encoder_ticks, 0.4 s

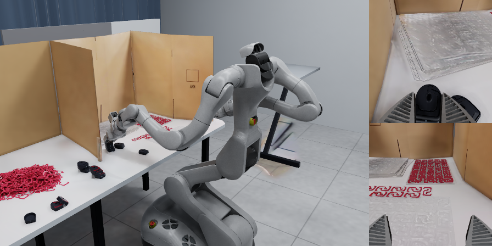R joints -148 1 0 -164 1 -36 1, 125 -225 133, 90 1 -43, 0 -100 -3, 119. L joints 69 25 1 -101 -10 64 -24, 439 260 58, 72 -24 -64, -31 -95 1, 37. Base. Camera -961 1443 818, 56 -76 -34, -80 -59 0
370,2054,2052,185,2064,1638,2054,119,2830,2328,2064,893,1932,2776,1773,37,0,0,2048

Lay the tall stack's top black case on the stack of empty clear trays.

370,2054,2052,185,2064,1638,2054,119,2824,2325,2067,891,1932,2786,1778,33,0,0,2048
